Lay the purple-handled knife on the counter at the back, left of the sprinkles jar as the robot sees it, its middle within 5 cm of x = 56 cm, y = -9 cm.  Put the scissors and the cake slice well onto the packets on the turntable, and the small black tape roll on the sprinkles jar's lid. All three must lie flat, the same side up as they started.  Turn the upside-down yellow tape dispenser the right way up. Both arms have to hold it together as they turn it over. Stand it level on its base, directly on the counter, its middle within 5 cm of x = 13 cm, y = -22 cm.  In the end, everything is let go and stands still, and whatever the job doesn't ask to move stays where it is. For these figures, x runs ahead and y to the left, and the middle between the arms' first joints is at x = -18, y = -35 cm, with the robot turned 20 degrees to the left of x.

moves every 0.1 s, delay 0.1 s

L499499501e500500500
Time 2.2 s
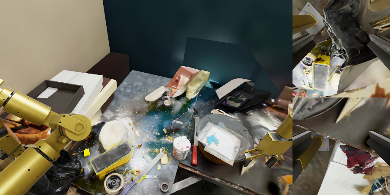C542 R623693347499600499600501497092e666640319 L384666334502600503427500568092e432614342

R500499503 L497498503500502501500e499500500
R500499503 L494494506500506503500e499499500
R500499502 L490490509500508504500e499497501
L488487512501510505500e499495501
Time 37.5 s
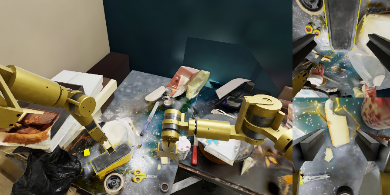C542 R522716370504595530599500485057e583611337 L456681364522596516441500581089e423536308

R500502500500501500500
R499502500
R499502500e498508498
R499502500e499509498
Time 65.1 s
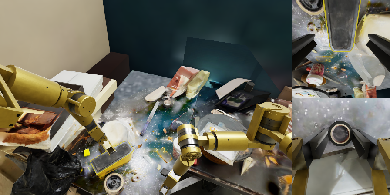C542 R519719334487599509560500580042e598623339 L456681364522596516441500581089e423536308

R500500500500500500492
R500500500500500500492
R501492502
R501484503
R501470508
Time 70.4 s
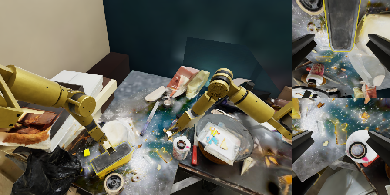C542 R527680380469594516583518553091e617614343 L456681364522596516441500581089e423536308

R488498502500501508500
R489497502500502507500
R492499502500501505500
R492499502501501505500
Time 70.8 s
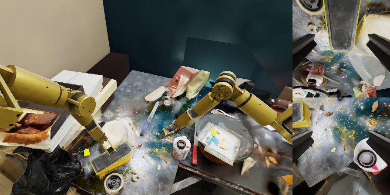C542 R522679381459590517581527552091e620618343 L456681364522596516441500581089e423536308

R491499502501501506500
R491500501500500505500
R493501501500501505500
R493500501500501505500
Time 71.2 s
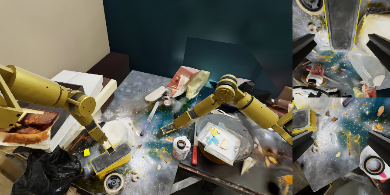C542 R518678382452586519579533551091e623621342 L456681364522596516441500581089e423536308

R495501501500501504500
R495500501500501503500
R495500501500500503500
R495500501
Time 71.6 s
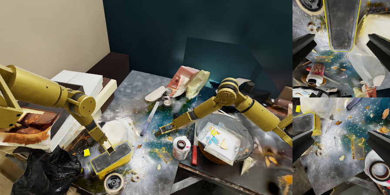C542 R515678382447583520578537550091e624624341 L456681364522596516441500581089e423536308

R497501501500501502500
R495500500500501503500
R497501500500500503500
R497500500
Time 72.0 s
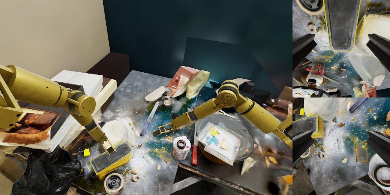C542 R513678383444581520577540550091e625625341 L456681364522596516441500581089e423536308

R498501501500500501500
R497500501500500502500
R498500500
R498500500500500501500
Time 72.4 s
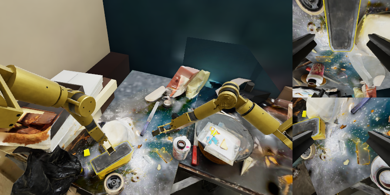C542 R512678383443580520576542550091e626627340 L456681364522596516441500581089e423536308

R498500501500500502500
R498500500
R498501500500501501500
R497500500
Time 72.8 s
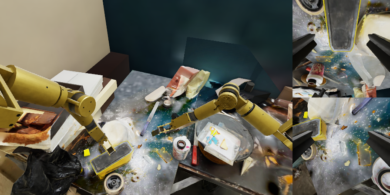C542 R511678383441578520575544550091e626628340 L456681364522596516441500581089e423536308

R498500500500500502500
R498500500
R499501501
R498500501500500501500
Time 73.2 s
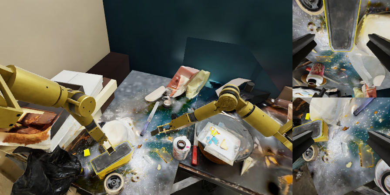C542 R510678383440577521575545549091e627629339 L456681364522596516441500581089e423536308

hold
hold
hold
hold
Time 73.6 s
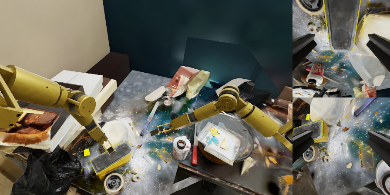C542 R510678383439577521574545550091e627629339 L456681364522596516441500581089e423536308

L500506500
L499512500
L499515498
L499515498
L498514499
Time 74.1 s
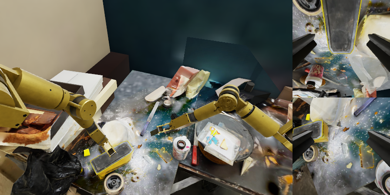C542 R510678384439577521574545550091e627629339 L456686365522596517441499581089e424539310

L499509499e508506503
L499508498e509506502
L499509500
L499509499
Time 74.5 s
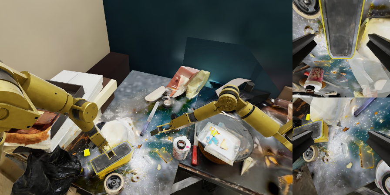C542 R510678384439577521574545550091e627629339 L455690364521596516441499581089e426541312

L499509499
L499508499
L499507499
L499506500
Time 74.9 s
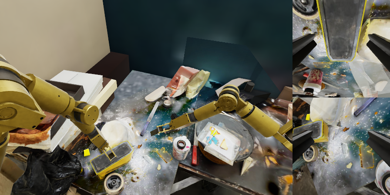C542 R510678384439577521574545550091e627629339 L456693364522596516441499581089e427543314

L500506499500501500500
L500505499
L499504499
L500504500
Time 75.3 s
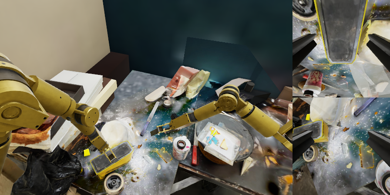C542 R510678384439577521574545550091e627629339 L455695364522596517442499581089e428544315

L500504500
L500503499
L500503499
L499503500
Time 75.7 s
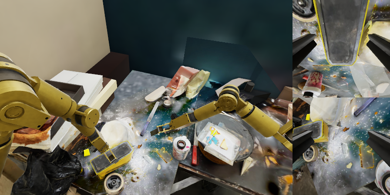C542 R510678384439577521574545550091e627629339 L455696364522596516442499581089e428545316

L499503500
L500503500
L500502500
L500502500
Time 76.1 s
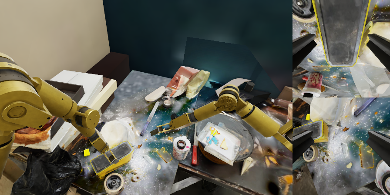C542 R510678384439577521574545550091e627629339 L455698364522596516442499581089e428546317

L500503500
L500503500
L500503499
L500503499
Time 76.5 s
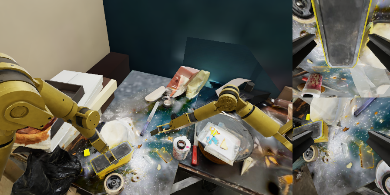C542 R510678384439577521574545550091e627629339 L455699364522596516442499581089e428546317

L500502500
hold
hold
hold
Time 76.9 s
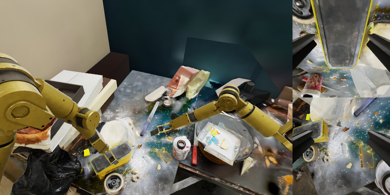C542 R510678384439577521574545550091e627629339 L455699364522596516442500581089e429547318

hold
L499502500
L499503500
L500503500
L500504500
L500504499
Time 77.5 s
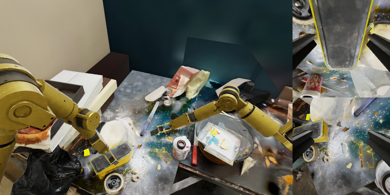C542 R510678384439577521574545550091e627629339 L455700364522596516442499581089e429547319

L500504499
L500504500
L500505500
L500507499
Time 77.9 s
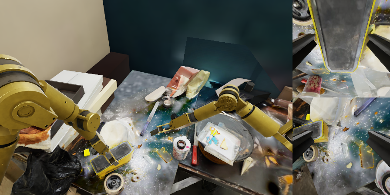C542 R510678384439577521574545550091e627629339 L455702364522596516442500581089e429549320

L500509499
L500509500
L500509499
L499505499499501500470
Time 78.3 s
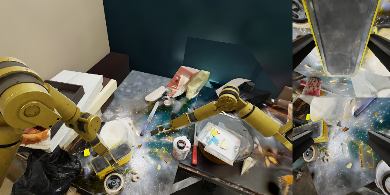C542 R510678384439577521574545550091e627629339 L455706364522596516442500581089e430551321

L499501499499501500470
L500500500500500500474
L500500500500499500474
L500500500500500500474
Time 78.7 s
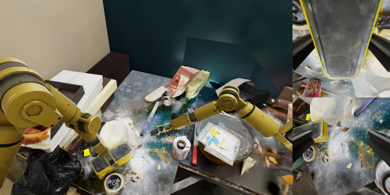C542 R510678384439577521574545550091e627629339 L455706364522596515443500582086e429551321

L501493500
L501486500
L501473502
L502464502
L507456499502504499490
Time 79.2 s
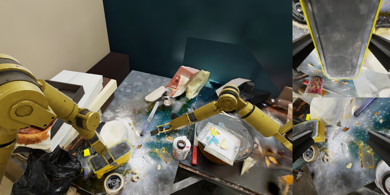C542 R510678384439577521574545550091e627629339 L454697362521597514443500582086e427545316

L510451496502507498490
L513449495502508497490
L515449495503509497490e483474470
L515449494502509498490e483477471
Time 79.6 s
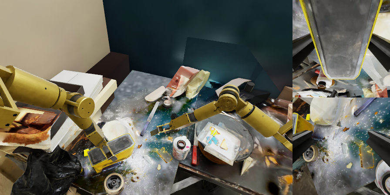C542 R510678384439577521574545550091e627629339 L458678358525596513454500589086e420534306

L515450494502509498490
L516450493503510497490
L515450492502510497490
L516449492502509497490
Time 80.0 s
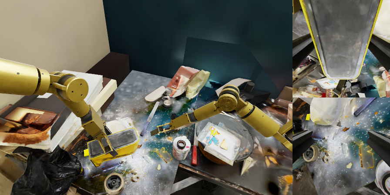C542 R510678384439577521574545550091e627629339 L464658354529595510467500594086e412527296

L517449492502509497490
L516450492501510497490e473493493
L516450492501510496490e472495498
L517450490501511496490
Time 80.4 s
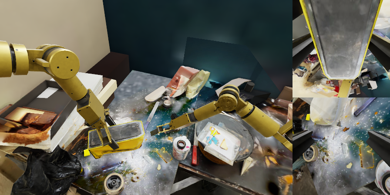C542 R510678384439577521574545550091e627629339 L470637349533594506481500598086e403523292

L517451491501511497490
L517451491501510497490
L516452491501510497490
L515457492501509497490
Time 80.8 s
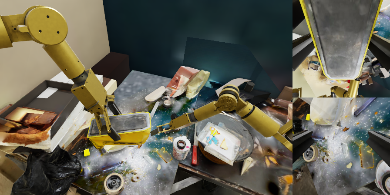C542 R510678384439577521574545550091e627629339 L476617344537593501498500600086e398523292

L513463493501507497490
L507481497500503498490e496502507
L503495501e496502505
hold
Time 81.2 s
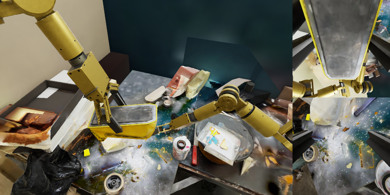C542 R510678384439577521574545550091e627629339 L479608343539592499504500600086e397523294

hold
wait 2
R496502494498500501500e499503499
R487506478492499504500e495510497
R477510457483498507500e490518495
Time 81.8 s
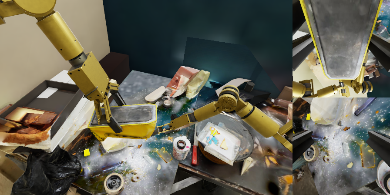C542 R508678379437576517572550548091e625632338 L479608343539592499504500600086e397524294

R467511438475498509500e484526492
R459505423469497512500e480533487
R455494412463497514500e477540482
R457481410458498516500e475543476
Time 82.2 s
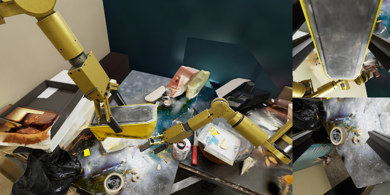C542 R490679349424562483559578520091e618644333 L479608343539592499504500600086e397524294

R460464415455497518500e475546470
R467450429451498518500e473545464
R474438448449500519500e473544459
R485435470450500520500e475541454
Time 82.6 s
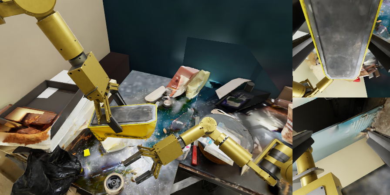C542 R475656319412511453533585459091e608662319 L479608343539592499504500600086e397524294

R496438494451501520500e477536452
R505447516452503520500e479532450
R513462531455504519500e481526451
R519476539460505517500e483520454
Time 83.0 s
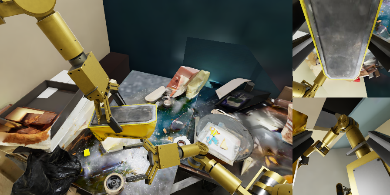C542 R478632325417453470508543410091e598675301 L479608343539592499504500600086e397524294

R521490541466505514500e486515459
R521500537472504512500e488510467
R517505528480504509500e491506476
R511504516488502505500e495504485
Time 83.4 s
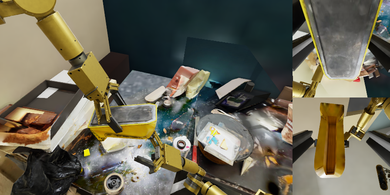C542 R487630340427431500497504400091e593680288 L479608343539592499504500600086e397524294

R504502505495501502500e498501494
hold
hold
hold
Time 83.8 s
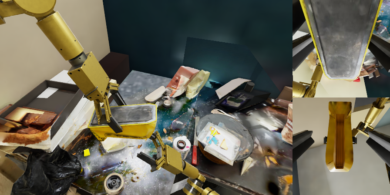C542 R488630342428430504496499400091e592681284 L479608343539592499504500600086e397524294

hold
R494491501
R489483502
R485475501
R481470501500499500500
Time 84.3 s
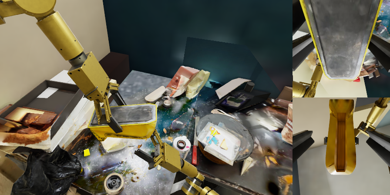C542 R484625343428430505495498400091e590680285 L479608343539592499504500600086e397524294

R481469500
R482469499
R485475499
R489480500
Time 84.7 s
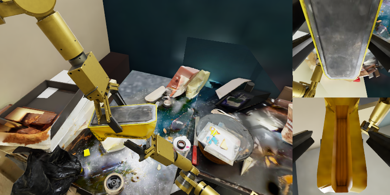C542 R476613343428430504496498400091e586678286 L479608343539592499504500600086e397524294

R493486500
R495491499
R497496499500500500469e504500503
R499498500500500500469e505501503
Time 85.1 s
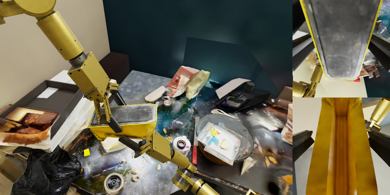C542 R473609343428430504497498400081e584677287 L479608343539592499504500600086e397524294

R500500499500500499480
R500500500500500500483
R501500500500500500483
R500500500500500500483
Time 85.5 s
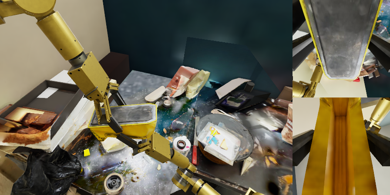C542 R473609343428431504497498400078e585677288 L479607343539592499504500600086e397524294

R500498500
R500495500
R500496500
hold
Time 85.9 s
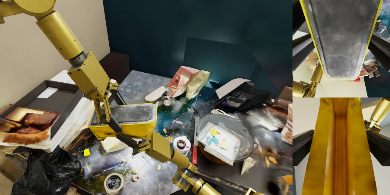C542 R473609343428431504496498400078e585677288 L479607343539592499504500600086e397524294

hold
hold
L500500499500500500514
L500500499500500500505
hold
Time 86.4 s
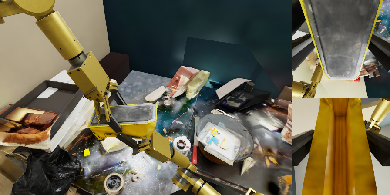C542 R473609343428431504496498400078e585677288 L479607343539592499503500600088e396524294

hold
hold
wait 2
R502498501500501500490 L499502502500501495500
R504497502500502501490 L498504503499502490500
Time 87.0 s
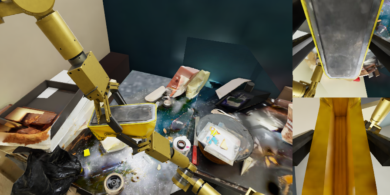C542 R473608343428431504496498400078e585677287 L480607343542591499505499600089e392524295

R506496502501502502490 L494502502499502486500
R507494503501503502490 L492500502499502484500
R508493504500503502490 L492497503498502484500
R508494503500503503490 L494496503498502484500
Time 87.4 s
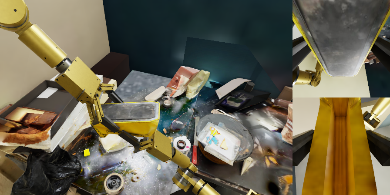C542 R476606345430429506492499400078e585677286 L478607345561579495509499600089e375528298

R508494503500503503490 L495496503498502483500
R507493503500502502490 L496496503498503483500
R507494503501503502490 L497495504498503484500
R508494503500503503490 L499495504497502484500
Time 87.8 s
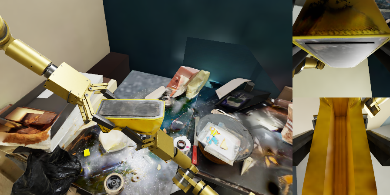C542 R479603346432427508489499401078e584678284 L476606346576564491513498599089e359536304

R508494503500503503490 L501494504497502484500
R508494503500503502490 L502494504497503484500
R508494504500503502490 L503493504497503483500
R508493503501503503490 L504493504496503483500
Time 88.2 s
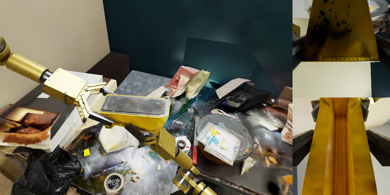C542 R483600347436424511483499401078e583678282 L477603348590541485517498598089e345553314

R507493503500503503490 L505493504495503484500
R507494503500503502490 L506493504496502484500
R508494503500503502490e500500499 L507493505496502484500
R508494504500503503490 L507494504495503484500
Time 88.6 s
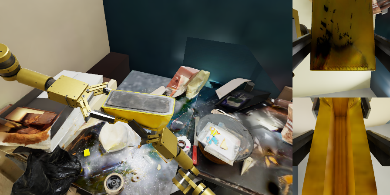C542 R486597349440421514479499402078e582678281 L481599349596518479522498598089e340570323

R506495502501502502490 L506496504495503487500
R505495502501502502490 L505498504496502489500
R504497502 L503500503497501494470
L500503501498500499470
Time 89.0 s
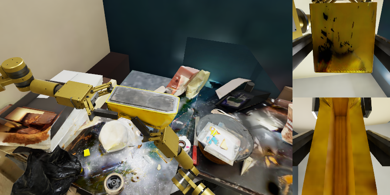C542 R488595349442420515476499403078e581678280 L483597351597501475525500597081e340582329

L500501500500500500479
L500500500500500500481
L500501500500500500481
L500501500500500500481
R501499495504501499490 L502499496504501500490
R503497491509502498490 L504497492509502499490
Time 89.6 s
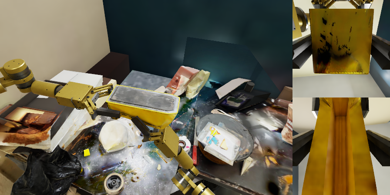C542 R488595349442419513476502403078e582678282 L483597350597501475525497597080e340583330

R504497489512503498490 L505496490513504498490
R505497489514504498490 L505496490514504498490
R504498492511503498490 L505498493511503498490
R504498492512503497490 L505497492512503498490
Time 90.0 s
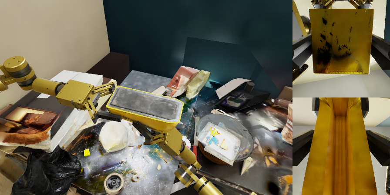C542 R490594344440420502471519406078e584677286 L484595346596503471529480594080e341583331

R506497489516504497490 L506497490516504497490
R504498494510502498490 L504498493510503498490
R504499495510502497490 L505499494510502497490
R506500490516503496490 L507499491516503496490
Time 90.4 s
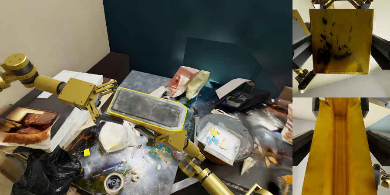C542 R492593340436424489468539414078e589675295 L487594342594505467532460586080e343582333

R507500491518504495490 L508499491518504496490e508490503
R507500493518504495490 L508499492518504495490e509488503
R508501494518503495490 L508501494518503496490
R508501495517502494490 L508501494517503496490
